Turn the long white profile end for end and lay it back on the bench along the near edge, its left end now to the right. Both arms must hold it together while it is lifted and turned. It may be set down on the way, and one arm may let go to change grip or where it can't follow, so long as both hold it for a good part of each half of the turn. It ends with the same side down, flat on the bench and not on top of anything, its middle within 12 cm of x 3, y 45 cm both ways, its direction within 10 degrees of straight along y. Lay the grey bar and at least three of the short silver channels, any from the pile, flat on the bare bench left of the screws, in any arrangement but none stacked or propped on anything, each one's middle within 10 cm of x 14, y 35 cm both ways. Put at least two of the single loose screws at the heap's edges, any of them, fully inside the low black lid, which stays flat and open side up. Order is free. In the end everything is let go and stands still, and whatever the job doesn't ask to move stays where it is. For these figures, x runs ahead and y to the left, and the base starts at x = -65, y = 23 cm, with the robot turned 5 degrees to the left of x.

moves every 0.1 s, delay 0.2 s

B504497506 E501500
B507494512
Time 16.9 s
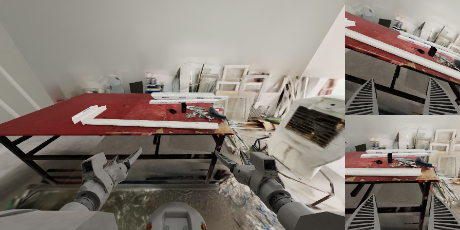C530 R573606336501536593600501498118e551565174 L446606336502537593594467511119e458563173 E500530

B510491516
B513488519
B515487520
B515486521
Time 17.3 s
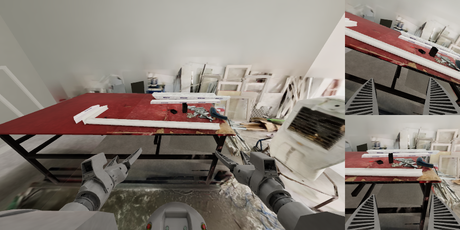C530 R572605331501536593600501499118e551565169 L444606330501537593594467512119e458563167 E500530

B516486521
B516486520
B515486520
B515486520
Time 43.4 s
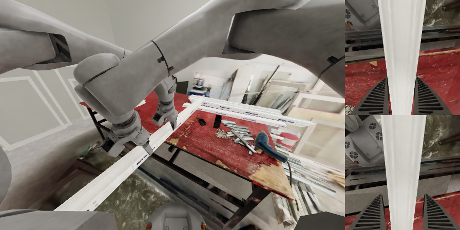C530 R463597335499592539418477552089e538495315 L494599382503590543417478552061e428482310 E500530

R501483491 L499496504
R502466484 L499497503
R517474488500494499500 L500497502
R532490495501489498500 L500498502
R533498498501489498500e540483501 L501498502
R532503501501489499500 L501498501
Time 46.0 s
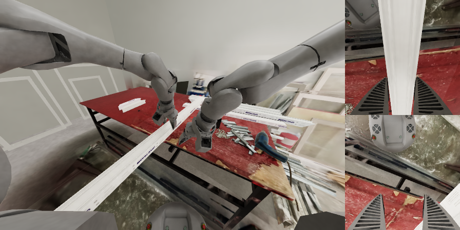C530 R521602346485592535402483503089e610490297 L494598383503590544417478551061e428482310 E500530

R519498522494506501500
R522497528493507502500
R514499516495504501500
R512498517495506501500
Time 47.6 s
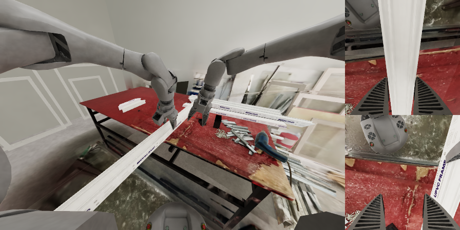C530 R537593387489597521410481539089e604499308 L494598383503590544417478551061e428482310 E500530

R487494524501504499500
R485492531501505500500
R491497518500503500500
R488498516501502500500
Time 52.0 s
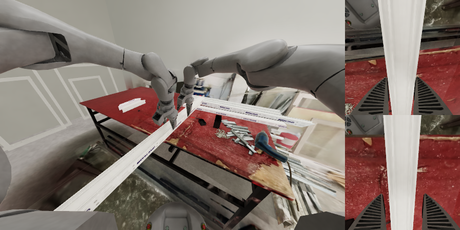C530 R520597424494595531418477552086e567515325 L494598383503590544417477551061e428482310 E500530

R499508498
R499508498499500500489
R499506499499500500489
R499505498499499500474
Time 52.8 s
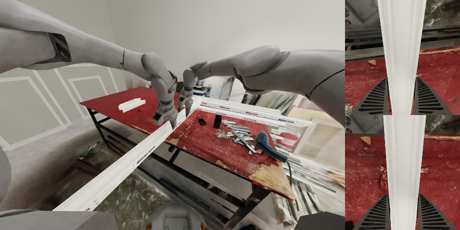C530 R520601425494595531418477552063e566517326 L494598383503590544417477551061e428482310 E500530

R497500497
R497501497
R497501497
R497501497
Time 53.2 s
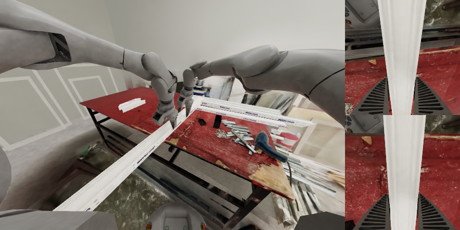C530 R520601425494595531418478552063e566517326 L494597383503590544417477551061e428482310 E500530

R497501497
R497501497
R497500497
R497500498
R497500498
R497500497e502497499
R498500497e503496499
R498499498
R497499499
R498499498
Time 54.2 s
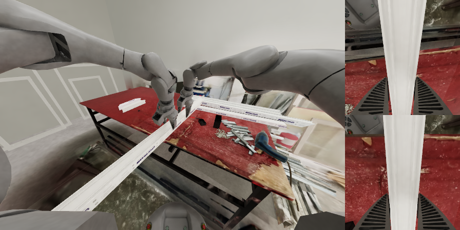C530 R520601424494595531418478553063e566517326 L494598383503590544417477551061e428482310 E500530

R498499498
R498499498
R498499498
R498499498
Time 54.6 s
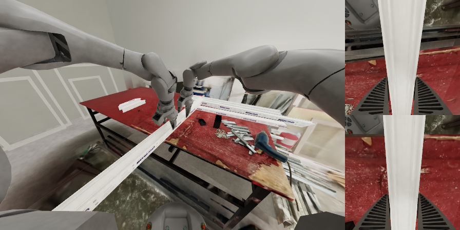C530 R520601425494595531418478553063e566517326 L494598383503590544417477551061e428482310 E500530

R498499498 B505500496
R498499498 B510501491
R498499498 B515502487
R498499498 B519503485
R498499498 B521504483
R498499498 B522505483
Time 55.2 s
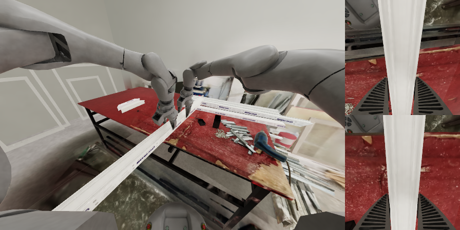C530 R521601425495595531418478553063e566517326 L494598383503590544417477552061e428482311 E500530

R498499498 B522505483
R498499498 B522505483
R498499498 B522505484
R498499498 B522505484
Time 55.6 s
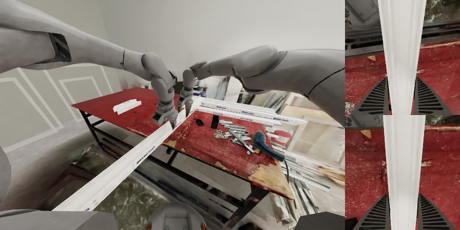C530 R521601422495595531418478554063e565517322 L493598380503590544418477553061e427482309 E500530

R498499498 B522505483
R498499498 B522505483
R498499498 B521505483
R498499498 B521505483
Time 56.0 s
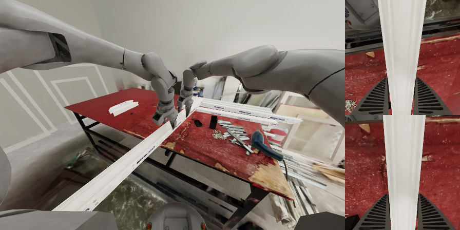C530 R524606426495595531418478553063e569522327 L497602384503590544418477552061e431487312 E500530

R498499498 B521505484
R498499498 B522505484
R498499498 B522505484
R498499498 B522505483
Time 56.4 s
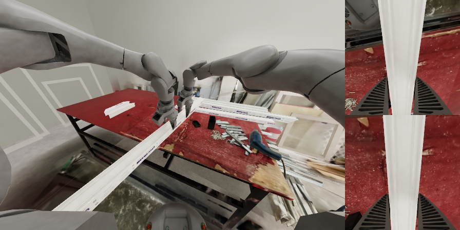C530 R521599424495595531418478553063e566515325 L494596382503590544417477552061e428480310 E500530

R498499498 B522505483
R498499498 B522505483
R498499499 B522505483
R498499498 B522505483
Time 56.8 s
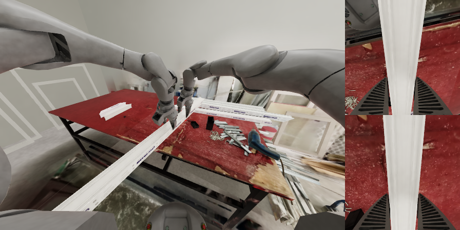C529 R522599425495595531418478554063e566515325 L495596383503590544418477552061e428480312 E500530

R498499498 B522505483
R498500498 B522505483
R498500498 B521505484
R498499498 B521505484
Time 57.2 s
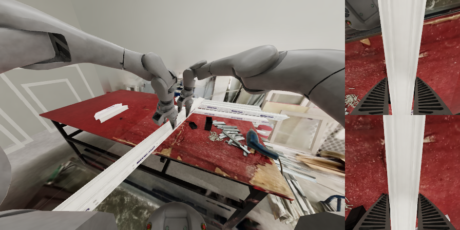C530 R523601423495595531419478554063e566517323 L495597382504590544418477553061e428482310 E500530

R498499499 B521505484
R498499499 B521505483
R498499498 B522505483
R498500498 B522505483
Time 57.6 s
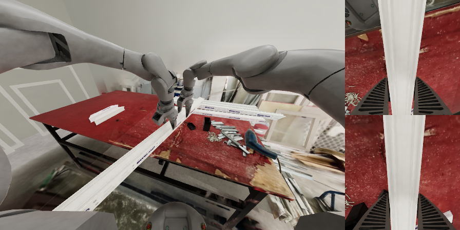C530 R522600424495595531418478553063e567516324 L496597382503590544418477552061e429481310 E500530

R498500498 B522505483
R498499498 B522505483
R498499498 B522505483
R498499498 B522505484
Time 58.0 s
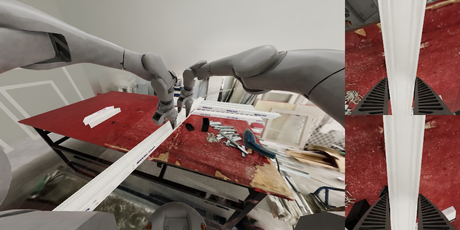C529 R521599421494595531417478551063e568515323 L495595379502590544417477550061e431479305 E500530

R498499499 B521505484
R498499499 B521505484
R498499498 B521505483
R498500498 B521506483
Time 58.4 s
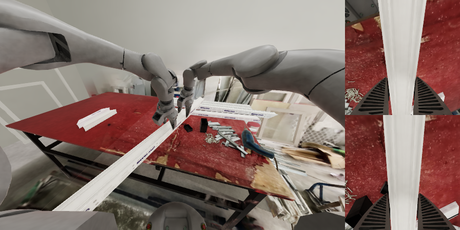C529 R523598426495595531418478553063e568514326 L496595384503590544417477551061e430479311 E500530

R497500498 B522506483
R498499498 B522506483
R498499498 B522505484
R498500498 B522505484
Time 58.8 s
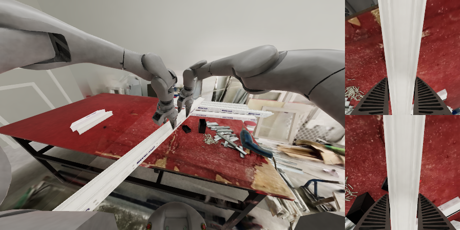C529 R520599425495595531418478553063e565515325 L493596383503590544417477552061e427480311 E500530

R498499498 B522505484
R498499499 B521505483
R498499499 B521505483
R497499498 B521505483
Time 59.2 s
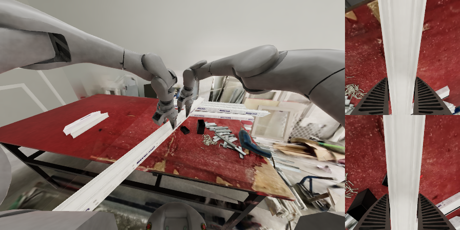C529 R523598424495595531418478553063e568514325 L496595383503590544418477552061e430479311 E500530

R497500498 B521505483
R498500498 B522506483
R498500498 B522506483
R498500498 B522506484
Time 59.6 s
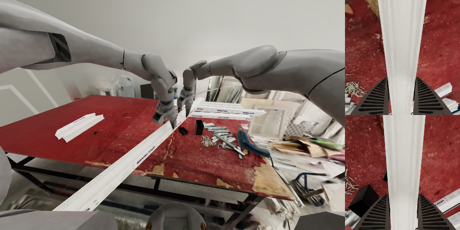C529 R520598424495595531418478553063e565514325 L494594382503590544417477551061e427479310 E500530

R498499498 B522506484
R498499498 B521505484
R498499498 B521505483
R498499498 B521505483
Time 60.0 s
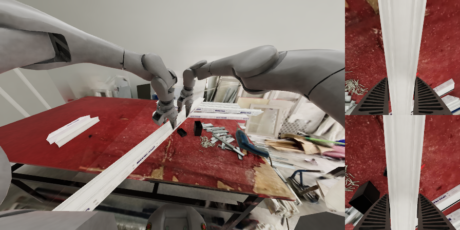C530 R516599422495595531418478553063e561515323 L490595380503590544417477552061e424479308 E500530

R498499498 B521505483
R498499498 B521505483
R497499498 B521506483
R497499498 B521506484
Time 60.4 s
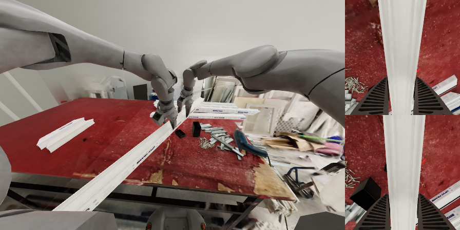C530 R524602421494595531418478552063e569518322 L497598379503590544417477551061e432482306 E500530

R498499498 B521506484
R498499498 B522506484
R497499498 B522505483
R497499498 B522505483
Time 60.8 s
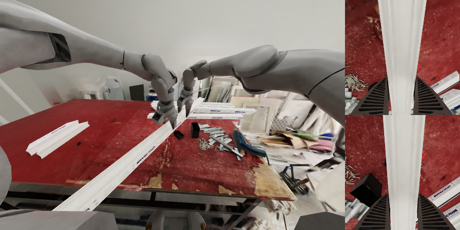C530 R523601424495595531418478553063e568517324 L496597382503590544418477552061e430481310 E500530

R498499498 B521505483
R498499498 B521505483
R497499498 B521506483
R497499498 B521506483
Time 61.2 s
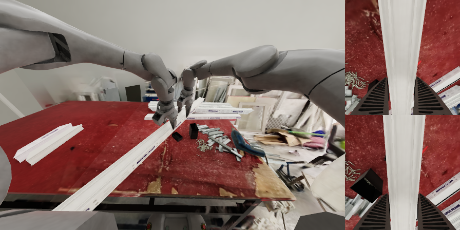C529 R518598426495595531419478554063e562514326 L491595384503590544418477552061e424479313 E500530

R498499498 B521506484
R498499499 B521506484
R497499498 B521505484
R497499498 B521505483
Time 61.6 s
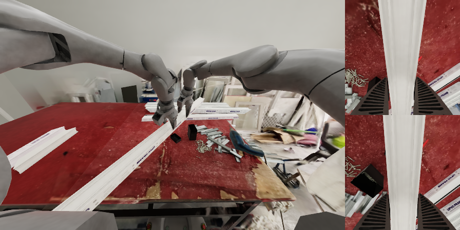C531 R525601422495595531418478553063e570517322 L498598380503590544418477552061e432482308 E500530

R498500498 B521505483
R498500498 B522505483
R497500498 B522506483
R497499498 B522506483
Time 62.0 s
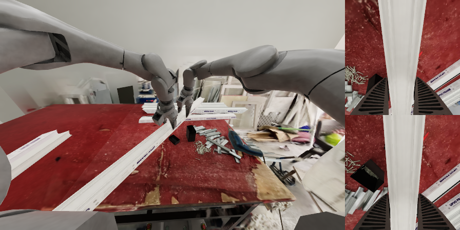C529 R522598427494595531417478552063e568514329 L496595385502590544417477551061e430479312 E500530

R498499498 B521506484
R498500498 B521506484
R497500498 B521506484
R497499498 B516505488
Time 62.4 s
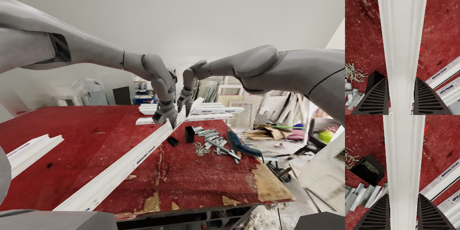C531 R520603421495595531418478554063e564520322 L493600380503590544418477552061e426484308 E500530

R498499498 B511504492
R498500498 B507503496
R497500498
R497499498
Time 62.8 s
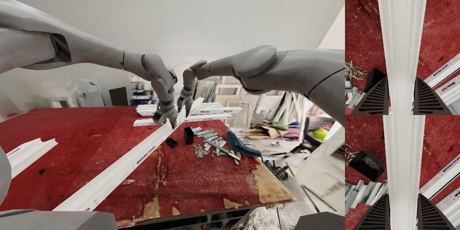C530 R522598424494595531418478553063e567514325 L495595382503590544417477551061e429479310 E500530

R498499498
R498499498
R497500498
R502501485499503498490 L498501490499504498490
R506502471498506496490 L497502480497508496490
R508499464497508496490 L496501475496510495490
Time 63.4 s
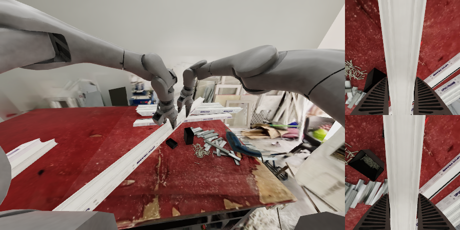C530 R522599423495595530418479553063e567513325 L495595382504590544418478552061e428479309 E500530

R508497463497508496490 L495499475497510495490
R507498462497508496490 L495500474497509495490
R507498462496508496490 L496501473496509495490
R507499462496509496490 L496501474496509495490
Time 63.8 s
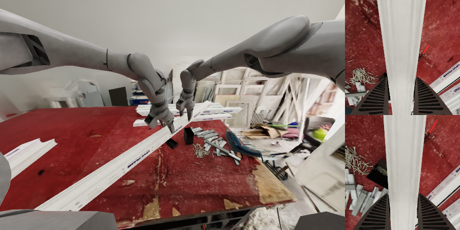C530 R525600410505596526424486563063e573501322 L493596372515591538424486563061e417481305 E500530

R507500462496509496490 L496501474496509495490
R504499473497505497490 L498501481497505497490e481512491
R504499474497505497490 L498501482497505497490e483513492
R506501466496507496490 L497503477496507496490
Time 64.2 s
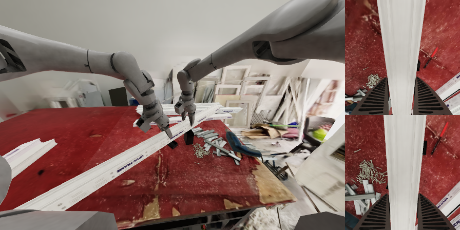C530 R528601396513597520432494573063e573493319 L492597363524592531432494573061e407485300 E500530

R506502460496509496490 L496504473495509496490
R504500473497506497490 L497502482497506497490
R504499473497505497490 L498501482497505497490
R504500467496507497490 L497502478496507497490
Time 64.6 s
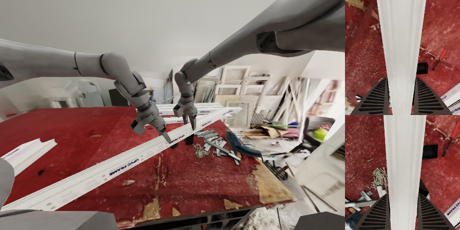C530 R531601385519597514439500579063e572489317 L491598355531592524439500579061e400489296 E500530

R505500460495508497490 L496502473495509497490
R503499474497505498490 L497502482496505498490
R502499473497505498490e493488493 L497502481496505498490
R503500467496507497490e491487493 L496503478496507498490
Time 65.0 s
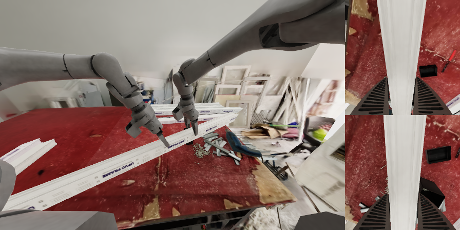C530 R532602374523597507447506584063e571486316 L490598348536592517446506584060e396492293 E500530

R504500461495508496490 L496503473495508497490
R503500473497505498490 L498502482496506498490
R503500473497505498490 L498502481496506498490
R502500467496506498490 L497502478495507498490
